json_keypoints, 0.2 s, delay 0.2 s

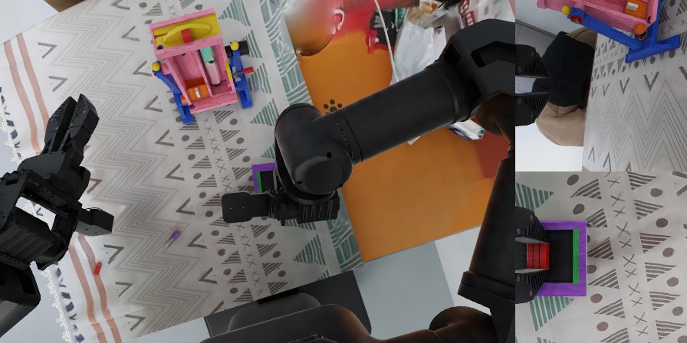R 220 -102 57, 3 3 -100, 98 -20 3, 32. L 465 196 230, 80 -23 -55, 13 97 -22, 18. Camera 271 -55 808, -1 -1 -100, -31 -95 1
{"right": {"points": [215.9, -105.4, 177.2, 194.7, -96.8, 56.6, 245.4, -106.9, 58.0]}, "left": {"points": [369.0, 223.9, 296.4, 467.6, 214.1, 226.2, 462.6, 177.3, 234.6]}}

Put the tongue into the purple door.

{"right": {"points": [217.5, -115.0, 211.2, 241.6, -90.9, 95.7, 260.0, -98.0, 99.8]}, "left": {"points": [369.0, 223.7, 296.6, 467.6, 214.2, 226.1, 462.6, 176.8, 234.7]}}
